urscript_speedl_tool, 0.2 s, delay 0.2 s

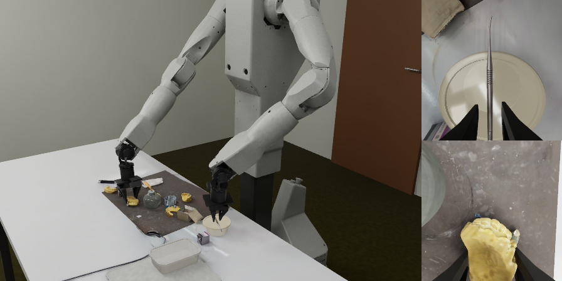R -339 884 1692, 9 99 -15, -87 0 -49, 41. L 22 846 1469, -5 99 16, 97 1 23, 22. Base. Head 0 57. Camera 901, 0 34 94, 100 0 0

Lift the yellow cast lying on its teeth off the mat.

speedl(in_tool([0.002, -0.004, -0.009, 0.03, -0.03, 0.03]), a=5) # right
rq_move(175) # right
speedl(in_tool([-0.001, 0.003, 0.000, 0.00, 0.00, 0.00]), a=5) # left
rq_move(186) # left
set_base([0.000, 0.000, 0.00])
set_head([0.00, 0.00])
